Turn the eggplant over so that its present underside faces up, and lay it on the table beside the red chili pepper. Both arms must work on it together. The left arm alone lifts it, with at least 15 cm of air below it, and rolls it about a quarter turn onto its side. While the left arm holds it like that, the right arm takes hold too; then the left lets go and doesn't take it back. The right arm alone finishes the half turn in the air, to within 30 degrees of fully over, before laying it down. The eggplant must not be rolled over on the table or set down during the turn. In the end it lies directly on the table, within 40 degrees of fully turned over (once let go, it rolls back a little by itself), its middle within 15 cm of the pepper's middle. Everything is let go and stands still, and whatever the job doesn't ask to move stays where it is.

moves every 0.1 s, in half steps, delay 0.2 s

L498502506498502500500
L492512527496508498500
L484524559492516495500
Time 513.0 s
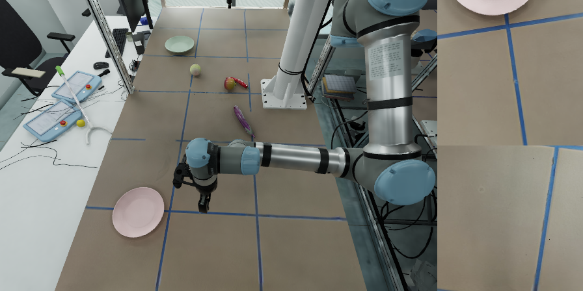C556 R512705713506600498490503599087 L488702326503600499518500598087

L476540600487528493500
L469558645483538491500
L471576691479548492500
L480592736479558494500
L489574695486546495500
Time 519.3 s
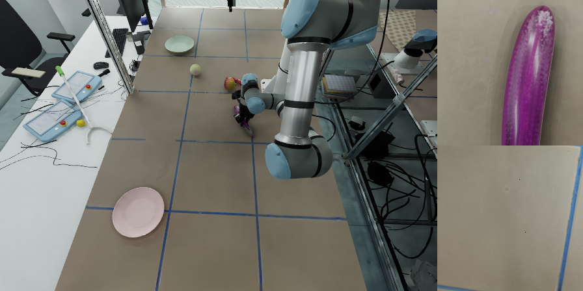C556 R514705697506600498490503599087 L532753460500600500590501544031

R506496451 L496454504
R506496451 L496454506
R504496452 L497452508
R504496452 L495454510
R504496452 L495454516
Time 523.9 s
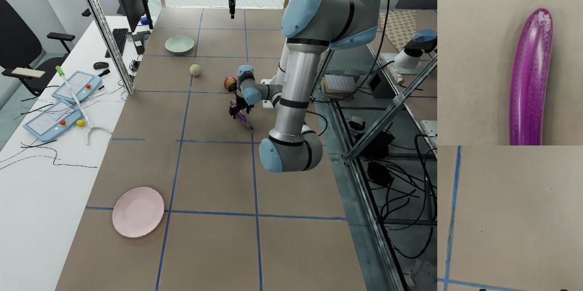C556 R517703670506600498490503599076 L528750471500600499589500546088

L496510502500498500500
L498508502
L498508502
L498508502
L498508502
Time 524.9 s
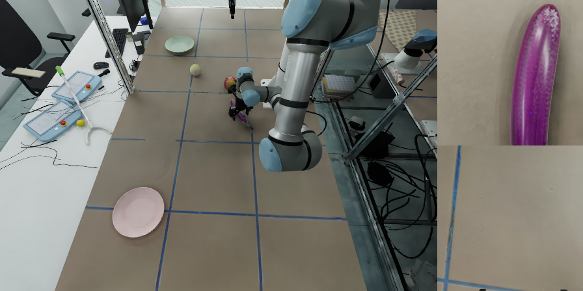C556 R517703670506600498490503599076 L527753471500600499588500547088

L498506502
L496506502
L498506502
L498504502
hold
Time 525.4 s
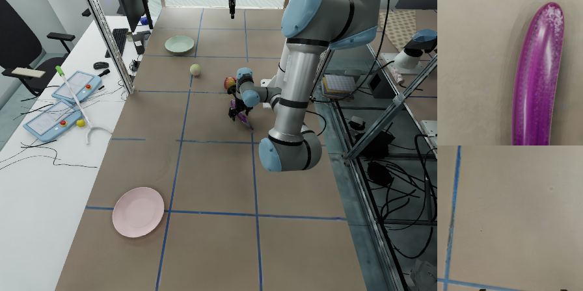C556 R517703670506600498490503599076 L527754471500600499588500548088

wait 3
R501498488 L502496506
R502498478 L507494510502500500500
R503498466 L507494510502500500460
R503498458 L507496508502500500460
R504498454 L504496506502502500460
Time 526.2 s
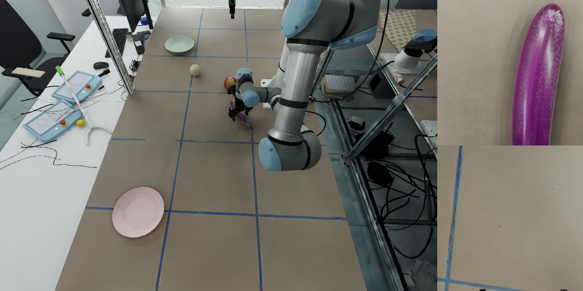C556 R517703669506600498490503599076 L527754471500600499588500548088

R504498452 L502496504
R504496452 L500498502502502500460
R504496452 L500498502500500500460
R504496452 L500498500500500500460
R504498452 L500498500500500500460
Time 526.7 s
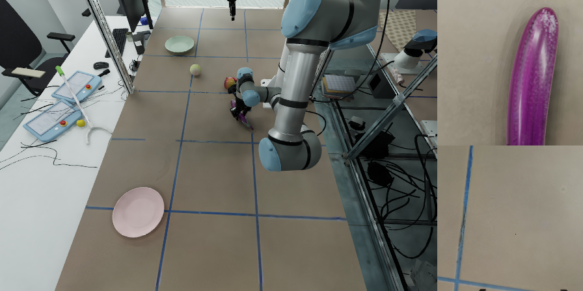C556 R518703662506600498490503599076 L528754472500600500588500547048

R505498458 L500500498500500500460
R503498464 L500500498500500500469
R503498464 L500490500500500500469
R503498460 L500478500500500500469
R503498456 L500468502
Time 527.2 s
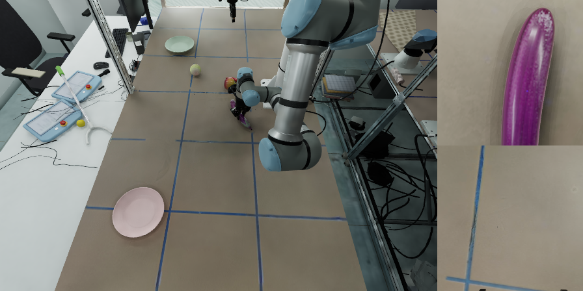C556 R518702656506600498490503599076 L528753472500600501588500547031

R504498454 L498460502
R504498454 L496456502
R504498452 L496454504
R504496452 L496454506
R502496452 L497454510
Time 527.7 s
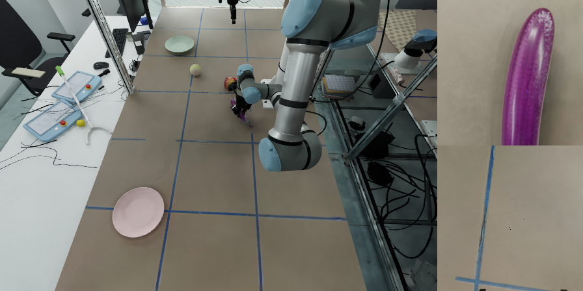C556 R519702649506600498490503599076 L528749473500600501588499547031

R502496450 L495454512
R502498452 L495454514
R502498452 L495454516
R504498452 L493456519
R504498452 L493456519
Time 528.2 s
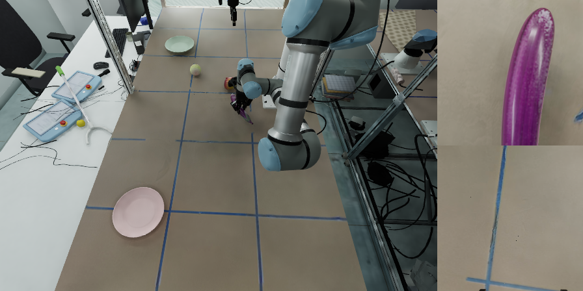C556 R519702642506600498490503599076 L527742474500600500588499547031

R504496450 L494456521
R502496452 L494456521
R502496452 L494458523
R502498452 L494460525500498500490
R502498450 L492460527
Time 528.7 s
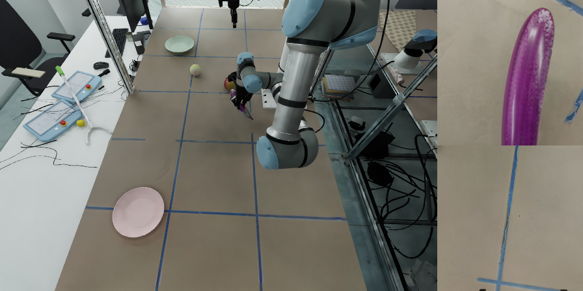C556 R520701634506600498490503599076 L527735477500600500588499547031

R502498450 L492460529500496500490
R502498450 L492460529
R502496452 L492462529
R502496452 L492462531500494500490
R500496452 L492464533500492500490
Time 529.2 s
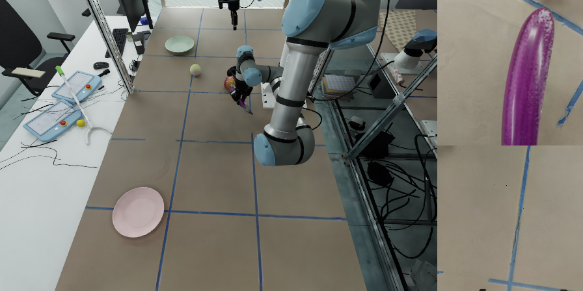C556 R520701627506600498490503599076 L526729480500600500588499548031

R500498452 L493464535500492500490
R500498450 L493466535500490500490
R500498450 L491466535500490500490
R500498450 L491466535500490502490
R500498452 L491466535500490502490
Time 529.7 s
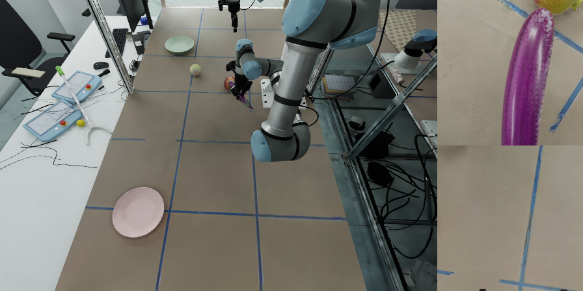C556 R520700620506600498490503599076 L525724485501600500586499551031

R500498452 L491468537500492502490
R500498454 L491468537500492500490
R500498452498502500500 L491470539500492500490
R500498452 L491470539500490500490
R500500452 L491472539500490500490
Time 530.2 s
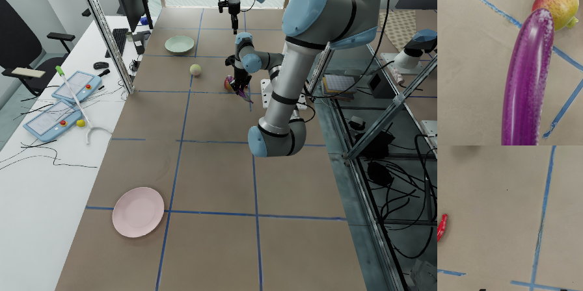C556 R520700612506600498489503599076 L524719490500600500584500555031

R498500452 L491472539500490500490
R498500452498502500500 L489474539500490500490
R498500452 L489474539500490500490
R498498452490504503500 L491476539502490498490
R498498452482506505500 L491476541506490494490
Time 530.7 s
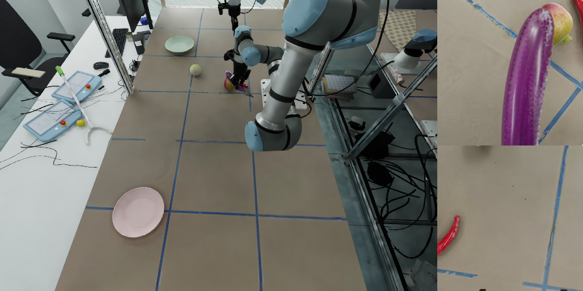C556 R520699605506600496490504599076 L523715496500600500581499559031

R496498450477508508500 L491476541507492489490
R496498450473508508500 L491476541509492487490
R498498450469510508500 L491476543511492485490
R498498450469510508500 L491476545513490483490
R498498450467510509500 L491478545515490481490
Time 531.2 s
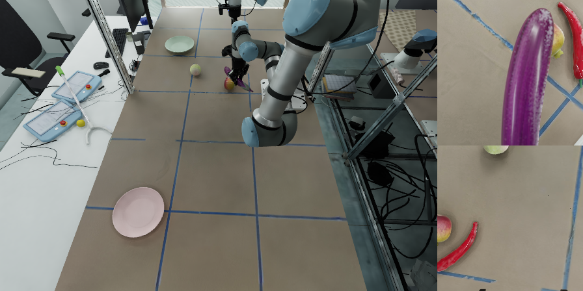C556 R519699597502599487493513599076 L522711502504600503578495562031

R498498450467510509500 L491478545517490481490
R496498450467512509500 L492478547516490479490
R496498450467512509500 L492478547516492479490
R494498450467512509500 L492478547516492479490
R494498450467512509500 L492478547518492479490
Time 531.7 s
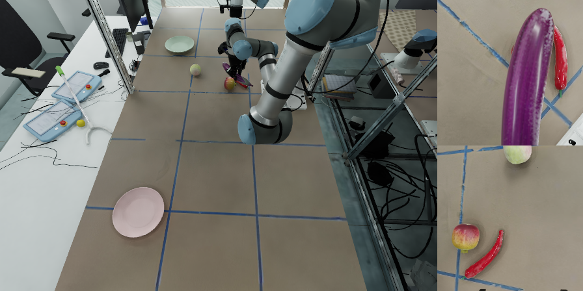C556 R519698589496595470497530595076 L522708508514598511574483565031

R494498452467512509500 L492480547519490481490
R494498452467512509500 L490480547519490481490
R492498452467510509500 L490480547519490481490
R492498452467510509500 L490480547519490481490
R490498453467510509500 L490480547519492481490
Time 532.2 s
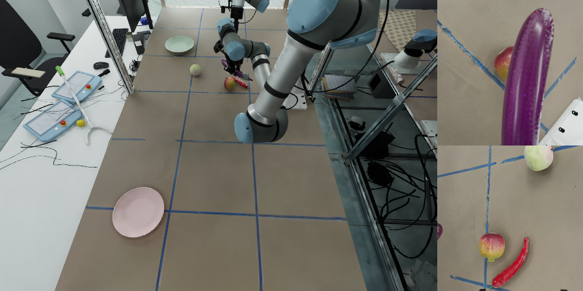C556 R518698582490588454501546589076 L521705515524595521568469566031

R490498453467512509500 L490480547519492481490
R490498453467512509500 L492480547519492481490
R490496453467512509500 L492480547519492481490
R488496453467512509500 L492480547519490481490
R488496453467512509500 L490482547519490481490
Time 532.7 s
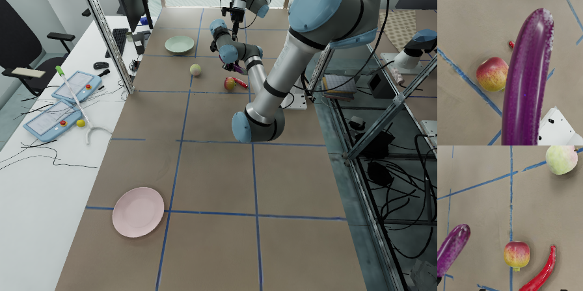C556 R516697574483578440503561579076 L520702522532589531561455565031

R486496453467512509500 L490482547521490480490
R486496453467510509500 L490482547519492481490
R487496455469510508500 L491482545519492483490
R489496465474508506500 L493486537515494485490
R489496467474508506500 L492486533515494487490
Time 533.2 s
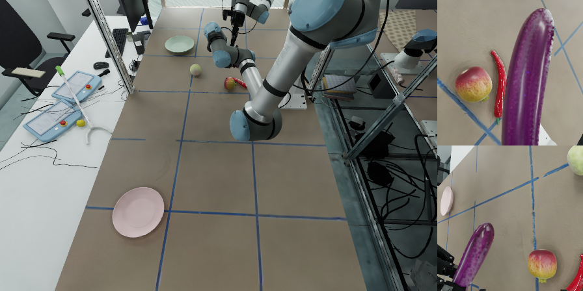C556 R514696567475566429504574567076 L519700529539582541553443563031

R490498471474508506500 L492488531515494487490
R490498471474508506500 L492488529517492487490
R490498475476508506500 L492490527515494487490
R490498479471510508500 L494490523519492485490
R493496483465512509500 L496492520523490480490
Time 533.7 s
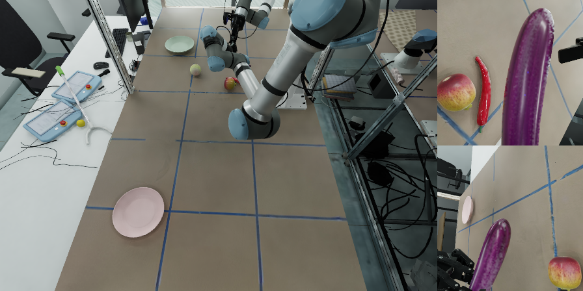C556 R512696562470554422504583556076 L518698534544575549546434560031

R493496485459514511500 L496492520526488478490
R493496487455516511500 L497492518528488476490
R493496487451516512500 L497492516530488476490
R493496488453516512500 L497492516530488476490
R495498492461514509500 L499492510525490482490
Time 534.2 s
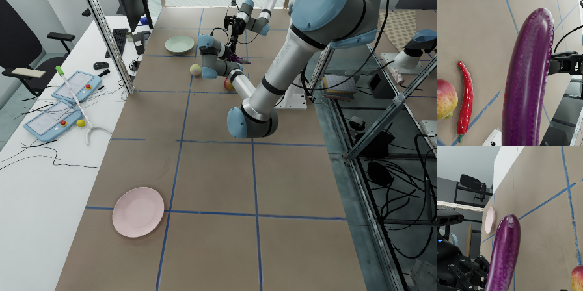C556 R511695558463537415502592540076 L517697538548564560536423553031

R495498492465512509500 L499494510523492482490
R496498494467512509500 L499494510523492484490
R496498494469510508500 L497494510521492484490
R496498494471510508500 L499494512521492484490
R496498494471510508500 L499496512519492487490
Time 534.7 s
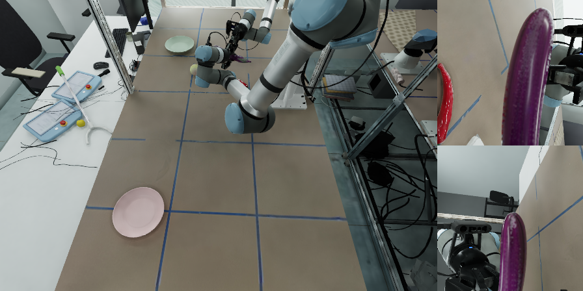C556 R510694557455517412499598519076 L517696539550550570525414544031

R496498494473510508500 L499496512519494487490
R496498494475508508500 L499496512519494488490
R496498494476508506500 L501496510517494489490
R498500496480506506500 L501496508515494491490
R498500496486506503500 L501496508513496491490
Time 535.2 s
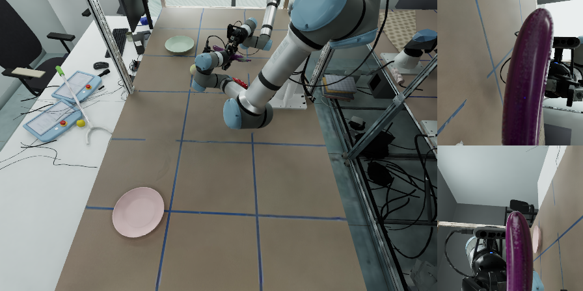C556 R509694556450501413495600504076 L517695541551539577517408535031

R498500496490504503500 L501496510513496491490
R498500494494502500500 L499496510511498491490
R498500494494502500500 L499496510513498491490
R498502494 L499496510513498491490
R496502494 L499496510513498491490
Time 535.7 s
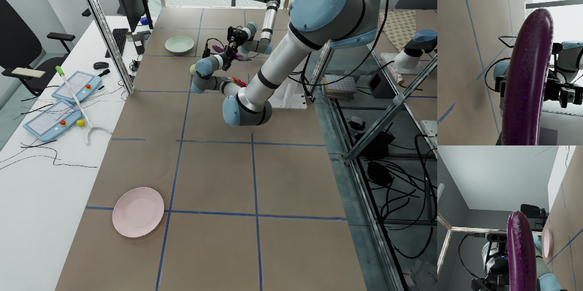C556 R509694555448494415493600497076 L517694542551531581512405529031

R498502496 L501496510512498493490
R498502496 L501496508508498495490
L500498506
L500498504
hold
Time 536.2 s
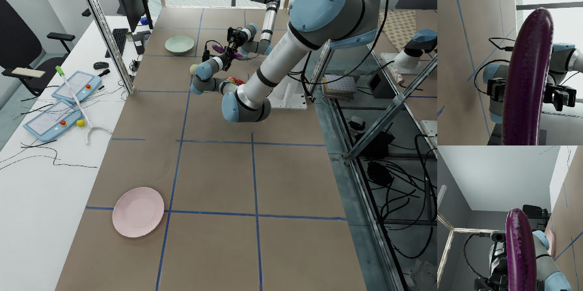C556 R509694554448493415493600496076 L517694543551524583508403523031

hold
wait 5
R493498490
R487498481498500502500
R482498471
R477498464
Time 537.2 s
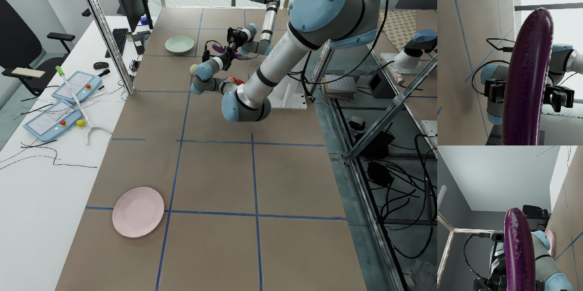C556 R508694554448492415493600495076 L517694543551523583507403522031

R475496460
R473496458
R473496458
R475498462
R482498473500500500460
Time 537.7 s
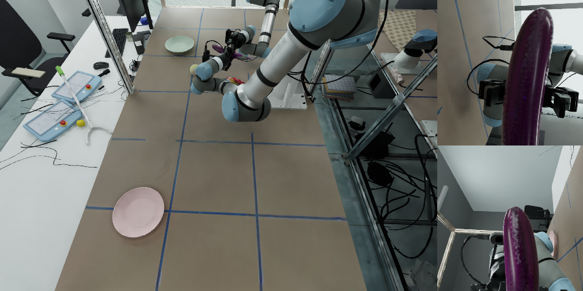C556 R505693549448491415492600495076 L517694543551523583507403523031

R489500483500500500460
R493500490500500500460
R498500494
R498500496500500502460
R498500498500500502460
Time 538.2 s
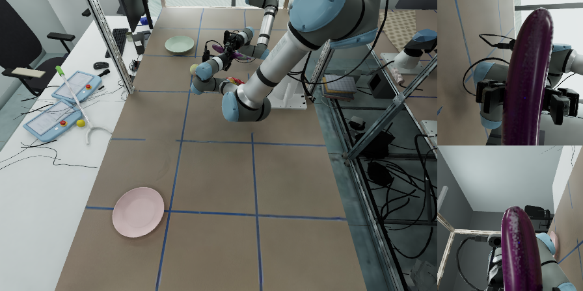C556 R502693545447491415492600494055 L517694543551523583507403523031

R500500498502500502463
R500500500502500500463
R500500500502500500466
R500500500500500500466
R500500502500500500466 L500500500500500500540
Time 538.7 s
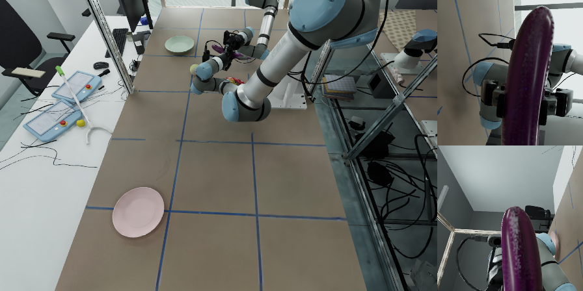C556 R502693544448491415492600495034 L517694543551523583507403523031

L500500500500500500540
L500500500500500500540
L500500500500500500540
L500500500500500500540
L500500498500500500536
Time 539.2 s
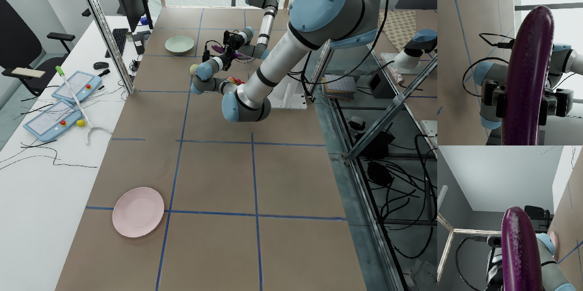C556 R502693544447491415492600495034 L517694543551523583507403523044

R504506506504500498490 L493500488500500500520
R507512512508500495490 L486500479500500500517
R511518515511500491490 L482500469500500500514
R515522519515500491490 L475500462
R518524521515500489490 L475502458
